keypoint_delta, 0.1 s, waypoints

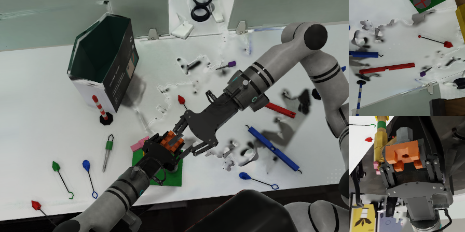R 12 612 171, -75 28 -60, 63 1 -78, 28. L -6 730 212, 50 52 70, -80 -4 60, 40. Camera 1017, 0 93 36, 100 0 0

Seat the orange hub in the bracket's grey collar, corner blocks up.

R501499499496502507501501499 L500499500488501509512502491
